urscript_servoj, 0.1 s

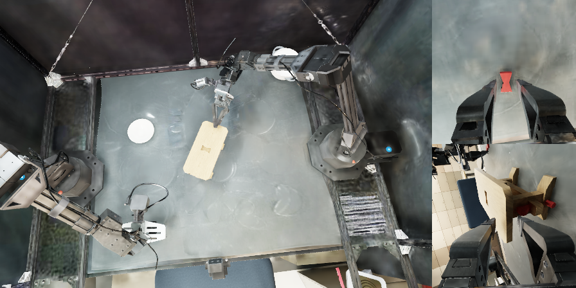R joints -42 33 5 63 88 -40, 119 -45 102, -83 42 -38, 33 -17 -93, 29. L joints -42 13 31 12 55 -134, -189 213 14, 20 -2 -98, -9 -100 0, 26. Camera -222 -22 923, 31 -2 -95, -10 -99 -2
servoj([-0.7349, 0.5803, 0.0877, 1.0918, 1.5332, -0.7022]) # right
rq_move(137) # right
servoj([-0.7393, 0.2339, 0.5430, 0.2014, 0.9565, -2.3366]) # left
rq_move(148) # left

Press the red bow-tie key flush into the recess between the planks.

servoj([-0.7342, 0.5833, 0.0905, 1.0899, 1.5328, -0.7054]) # right
rq_move(139) # right
rq_move(151) # left
